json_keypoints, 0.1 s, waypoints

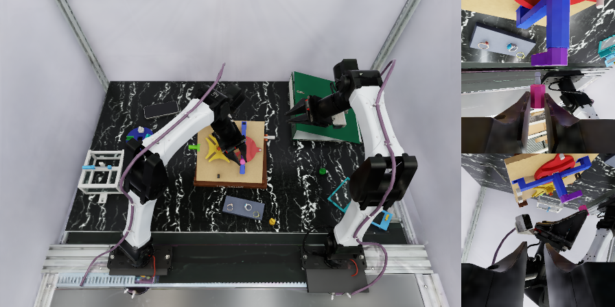R 356 -166 280, 16 60 -78, -97 -6 -24, 20. L 266 -15 188, -10 -34 -93, 38 -88 28, 16. Camera -178 10 968, 51 1 -86, 0 -100 -1
{"right": {"points": [336.8, -238.1, 374.3, 375.1, -164.7, 285.2, 336.2, -167.3, 275.3]}, "left": {"points": [278.2, 26.0, 300.3, 272.7, -31.0, 193.3, 258.7, 1.0, 183.1]}}

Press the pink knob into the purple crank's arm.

{"right": {"points": [336.1, -237.5, 374.5, 374.6, -164.6, 285.1, 335.7, -167.3, 275.2]}, "left": {"points": [282.1, 24.7, 293.2, 273.4, -25.9, 184.2, 266.0, -8.2, 178.5]}}
